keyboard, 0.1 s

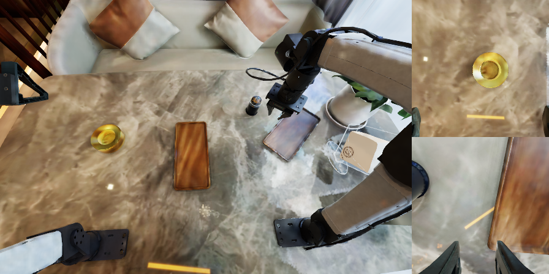R 245 451 310, 2 100 0, 82 -2 -58, 30. L -358 253 207, -1 90 44, 100 -2 6, 98. Camera 544, 3 90 44, 100 -3 0

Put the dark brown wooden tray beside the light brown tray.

R> d7 r1 w5 e1
